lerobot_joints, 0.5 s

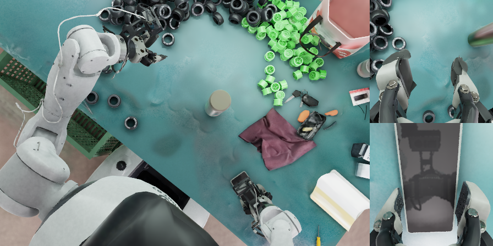R joints -95 -29 64 -108 -63 -36 44, 246 -274 15, 9 30 -95, 95 -30 -1, 76. L joints 84 -68 -105 -120 42 -16 -82, 422 280 259, 57 -38 -73, -39 -91 16, 51. Camera 255 45 1212, 4 3 -100, 62 -79 0
{"right_j1.pos": -95.1, "right_j2.pos": -29.2, "right_j3.pos": 63.9, "right_j4.pos": -107.9, "right_j5.pos": -63.4, "right_j6.pos": -35.9, "right_j7.pos": 43.5, "right_grip.pos": 63, "left_j1.pos": 84.2, "left_j2.pos": -67.9, "left_j3.pos": -104.6, "left_j4.pos": -119.6, "left_j5.pos": 41.8, "left_j6.pos": -15.9, "left_j7.pos": -82.1, "left_grip.pos": 42}

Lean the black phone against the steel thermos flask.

{"right_j1.pos": -97.3, "right_j2.pos": -25.3, "right_j3.pos": 67.3, "right_j4.pos": -116.9, "right_j5.pos": -60.5, "right_j6.pos": -33.9, "right_j7.pos": 42.5, "right_grip.pos": 37, "left_j1.pos": 76.7, "left_j2.pos": -57.3, "left_j3.pos": -92.4, "left_j4.pos": -116.6, "left_j5.pos": 27.8, "left_j6.pos": -4.3, "left_j7.pos": -87.8, "left_grip.pos": 41}
